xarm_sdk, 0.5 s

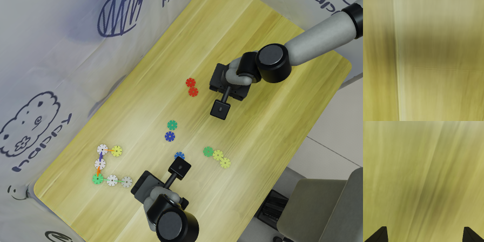R 338 -183 111, -3 3 -100, 99 16 -2, 49. L 345 163 114, -2 -3 -100, -100 8 1, 89. Camera 330 91 875, 10 -17 -98, -86 -52 0
right.set_servo_cartesian([337.5, -183.4, 111.0, -178.6, -2.1, 99.0])
right.set_gripper_position(463)
left.set_servo_cartesian([344.7, 162.9, 114.0, 179.2, -1.7, -94.7])
left.set_gripper_position(845)

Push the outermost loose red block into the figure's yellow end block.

right.set_servo_cartesian([365.7, -186.8, 102.0, -178.4, -2.9, 104.7])
right.set_gripper_position(471)
left.set_servo_cartesian([378.8, 155.6, 109.7, 179.6, -2.4, -98.0])
left.set_gripper_position(843)
